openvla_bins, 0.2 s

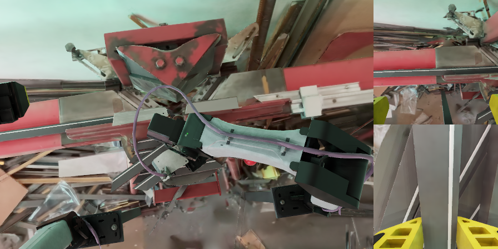R 4 80 791, -7 27 96, -59 -79 18, 27. L -356 -45 523, -7 -26 96, 99 -13 4, 94. Camera 824, 0 -23 -97

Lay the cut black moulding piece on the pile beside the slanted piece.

129 128 128 128 128 128 0 128 128 128 128 128 128 255
